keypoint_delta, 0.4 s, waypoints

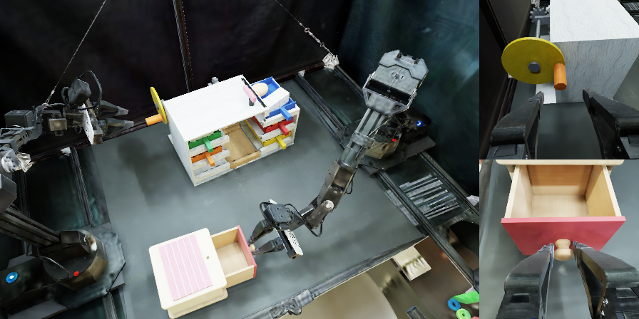R 33 823 329, -81 50 -31, -36 -1 93, 19. L -309 671 638, 82 35 44, 47 0 -88, 45. Camera 889, 0 80 59, 100 0 0

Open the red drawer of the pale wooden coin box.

R515508506508503486495501522 L499500501502498498498498505
